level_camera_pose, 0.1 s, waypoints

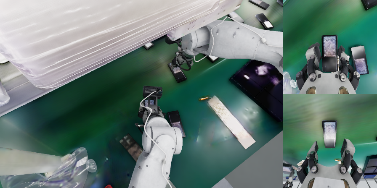R 192 693 461, -7 99 15, 93 1 37, 79. L 38 667 225, -9 76 65, 99 12 -1, 55. Camera 753, 0 92 40, 100 0 0
R548673365493599515593501537079 L509667306491576565599512499055

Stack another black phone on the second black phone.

R548673365493599515593500537078 L509666305490575565599512501014
